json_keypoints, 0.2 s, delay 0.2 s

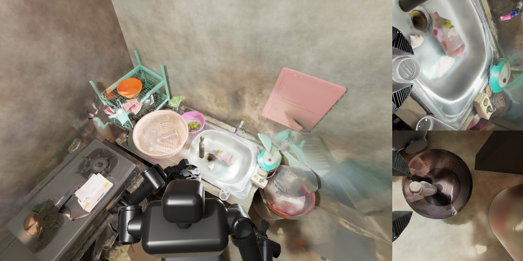R -20 -460 443, 17 -8 -98, -45 -89 0, 47. L 348 -59 809, 24 -76 -60, -95 -31 1, 39. Camera -119 -47 2046, 54 -1 -84, -3 -100 -1
{"right": {"points": [-40.2, -449.7, 560.6, -5.0, -429.7, 442.7, -35.5, -489.8, 442.6]}, "left": {"points": [319.2, 32.5, 882.0, 319.5, -67.9, 809.9, 375.6, -49.8, 809.1]}}

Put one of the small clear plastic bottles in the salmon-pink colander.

{"right": {"points": [-40.2, -449.9, 560.6, -4.8, -429.5, 442.7, -35.7, -490.3, 442.7]}, "left": {"points": [346.0, 55.8, 976.6, 352.8, -48.1, 912.5, 397.7, -34.4, 912.2]}}
